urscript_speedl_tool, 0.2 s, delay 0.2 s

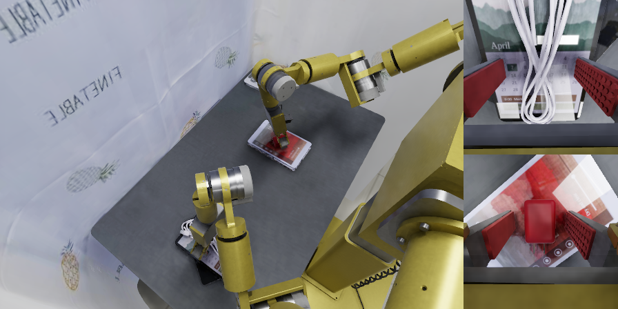R 173 833 606, 27 96 7, 28 0 -96, 59. L -58 841 242, 0 100 0, 58 0 82, 76. Camera 876, 0 84 54, 100 0 0

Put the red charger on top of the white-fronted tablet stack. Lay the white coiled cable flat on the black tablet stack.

speedl(in_tool([0.016, -0.001, -0.056, 0.00, 0.00, 0.00]), a=5) # right
rq_move(67) # right
speedl(in_tool([-0.005, -0.006, -0.056, 0.00, 0.00, 0.00]), a=5) # left
rq_move(21) # left
